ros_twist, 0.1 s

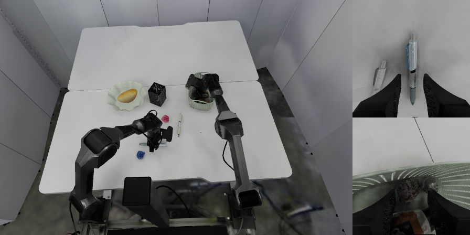R 607 -170 42, 40 22 -89, 87 -38 30, 48. L 294 67 26, 1 9 -100, -100 8 0, 33. Camera -124 -49 963, 52 0 -86, -2 -100 -1

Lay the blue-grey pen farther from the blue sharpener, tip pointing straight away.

right_twist: {linear: {x: 0.000, y: 0.000, z: 0.000}, angular: {x: 0.00, y: 0.00, z: 0.00}}
right_gripper: {position: 0.048}
left_twist: {linear: {x: -0.001, y: 0.002, z: -0.006}, angular: {x: 0.00, y: 0.00, z: 0.00}}
left_gripper: {position: 0.032}
